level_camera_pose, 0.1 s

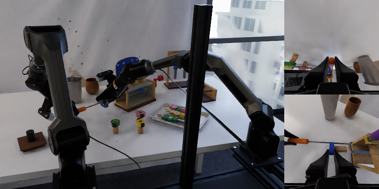R -157 451 971, -48 74 47, 68 -2 73, 14. L -285 470 899, 40 81 44, -71 -3 70, 17. Camera 528, 0 40 92, 100 0 0
R461613493452574547568498573014 L429617475540581544429497570017

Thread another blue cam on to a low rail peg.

R461613492454575547568497573000 L429617475540581544429497570000
